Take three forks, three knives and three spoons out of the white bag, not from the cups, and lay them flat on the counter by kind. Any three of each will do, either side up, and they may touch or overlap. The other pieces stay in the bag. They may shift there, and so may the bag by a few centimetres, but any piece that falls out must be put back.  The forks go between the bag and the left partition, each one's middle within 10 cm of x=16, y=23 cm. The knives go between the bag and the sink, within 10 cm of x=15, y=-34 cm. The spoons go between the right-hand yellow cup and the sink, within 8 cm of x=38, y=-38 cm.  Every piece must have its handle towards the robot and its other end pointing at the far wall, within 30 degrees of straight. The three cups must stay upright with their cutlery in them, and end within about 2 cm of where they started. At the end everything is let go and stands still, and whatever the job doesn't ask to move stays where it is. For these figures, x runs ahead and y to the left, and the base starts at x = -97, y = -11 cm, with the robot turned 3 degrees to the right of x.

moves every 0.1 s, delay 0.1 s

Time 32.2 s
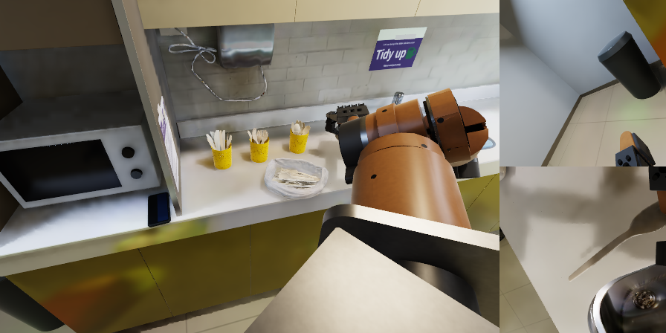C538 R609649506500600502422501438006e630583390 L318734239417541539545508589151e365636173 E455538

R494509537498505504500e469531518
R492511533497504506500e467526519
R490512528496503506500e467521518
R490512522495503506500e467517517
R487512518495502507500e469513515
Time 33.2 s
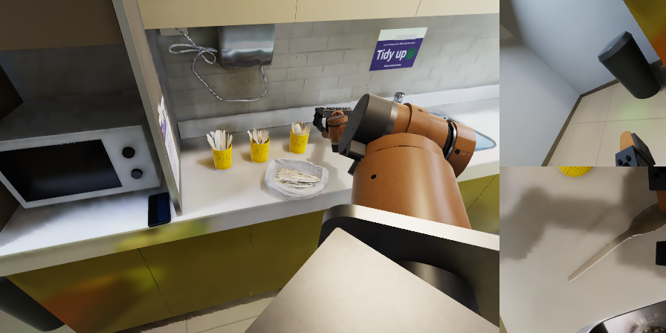C538 R600661528484598489418481446006e602601404 L318734239417541538545508589151e365636173 E455538

hold
hold
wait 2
R500504500
R500508500
R500509499
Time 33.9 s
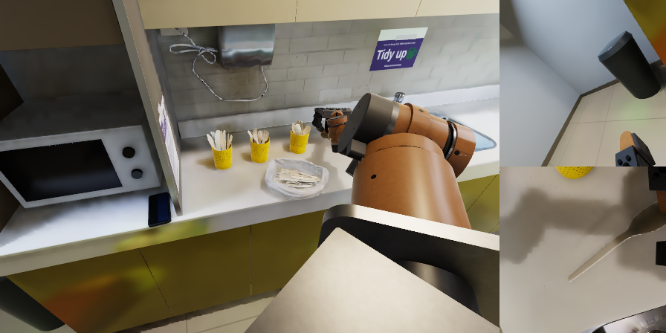C538 R600662529483598489418480446006e601601405 L318734239417541539545508589151e365636173 E455538

R500509499
R500509500
R500509500
R500508499
R500507499
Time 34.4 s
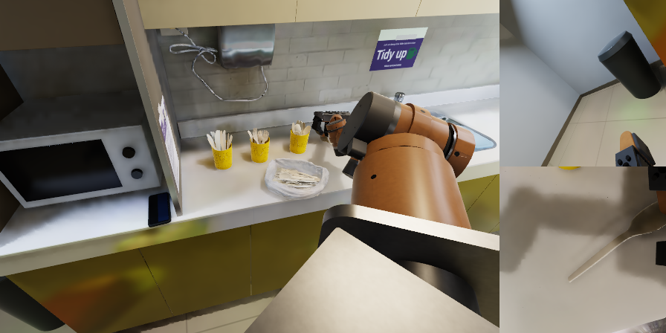C538 R600667528483598489418480446006e599602405 L318734239417541539545508589151e365636173 E455538

R500505500
R500502500
R500499500499501500532
R500498500499501500532
R499497501500500501511
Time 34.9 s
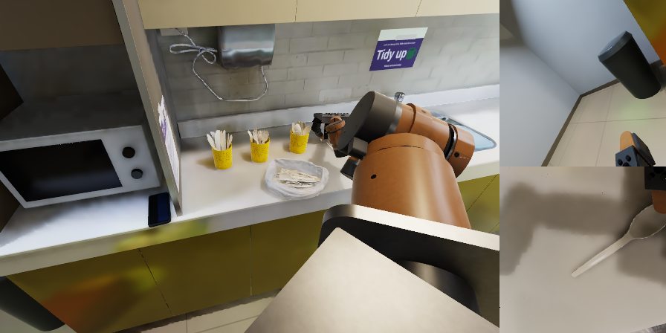C538 R600668528483598488418480447032e598602406 L318734239417541539545508589151e365636173 E455538

R500497500
R500495500
R500494500
R500492500
R500489500
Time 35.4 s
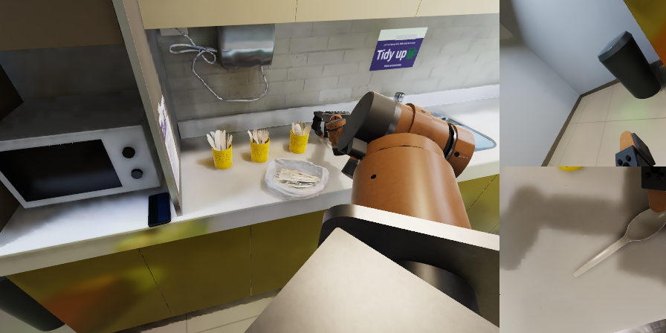C538 R600666528483598488418479446038e599602405 L318734239417541539545508589151e365636173 E455538

R500488500
R500488500
R500488500
R500488501
R500493501
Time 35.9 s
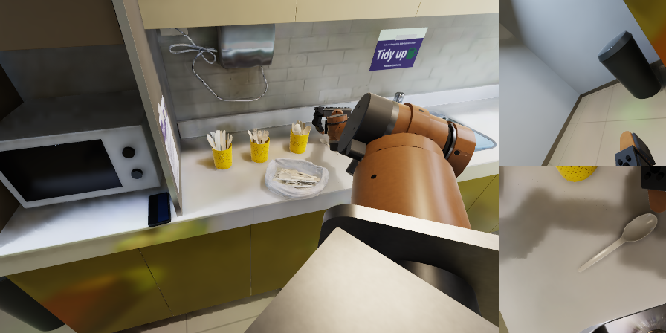C538 R600660528483598488418479446038e602601405 L318734239417541539545508589151e365636173 E455538

R500498500
hold
hold
hold
R501500499e502500499
R503498497501500499500e506500497
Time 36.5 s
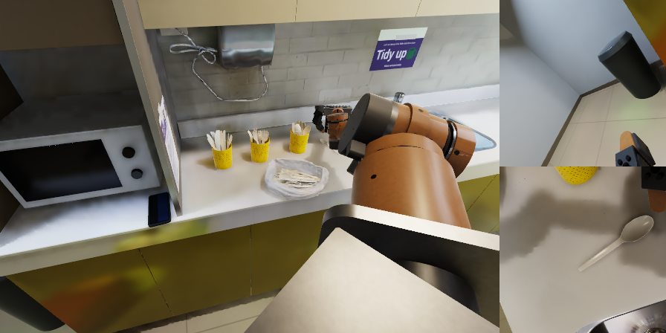C538 R600659528482598489418479446038e603600404 L318734239417541539545508589151e365636173 E455538

R506497495502500498500e512499494
R509496492502499498500e518496491
R510495488502498498500e523494489
R512494485502498498500e527492486
R513494481502498498500e529488485
